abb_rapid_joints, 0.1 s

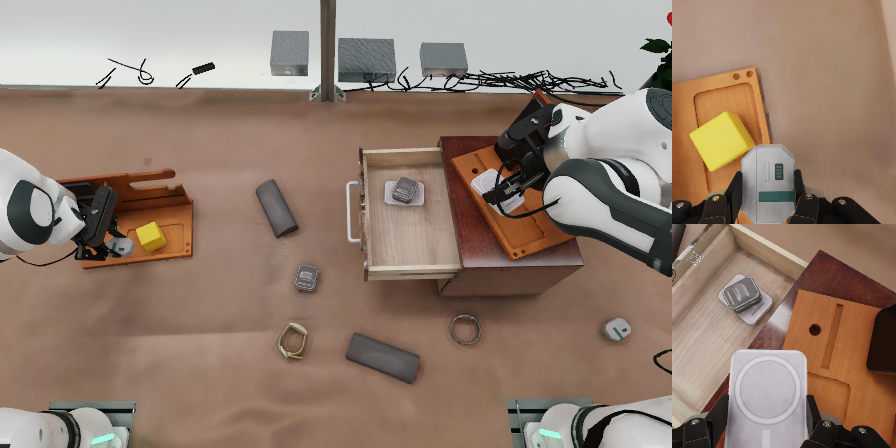R joints 13 -23 5 -146 15 140 -26, 455 -349 299, 25 22 -94, 57 -82 -4, 66. L joints 0 -4 1 -152 -22 147 113, 415 493 115, -1 -25 -97, -100 6 -1, 44. Camera 14 7 1021, 45 -3 -89, -1 -100 2
T_ROB_R: MoveAbsJ [13.5,-23.1,5.5,-145.7,14.5,140.1,-25.6], vmax, fine, tool0;
T_ROB_R: g_MoveTo 65.9;
T_ROB_L: MoveAbsJ [0.0,-3.8,0.8,-152.5,-22.2,147.1,113.1], vmax, fine, tool0;
T_ROB_L: g_MoveTo 43.8;

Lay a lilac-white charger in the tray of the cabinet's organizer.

T_ROB_R: MoveAbsJ [9.4,-23.6,7.2,-150.3,11.2,146.2,-17.7], vmax, fine, tool0;
T_ROB_R: g_MoveTo 26.4;
T_ROB_L: MoveAbsJ [2.5,-2.2,3.5,-151.2,-21.8,146.6,114.0], vmax, fine, tool0;
T_ROB_L: g_MoveTo 3.7;
